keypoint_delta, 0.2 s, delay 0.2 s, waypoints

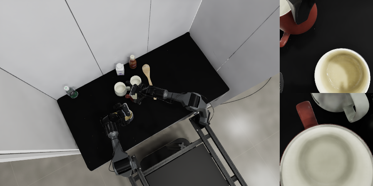R -24 1315 367, -45 88 14, 30 0 95, 87. L -98 1270 230, 35 86 36, 46 18 -87, 99. Camera 1414, 0 96 28, 100 0 0

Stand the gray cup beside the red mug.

R499495499502498517492499484 L496510498501500482500509493
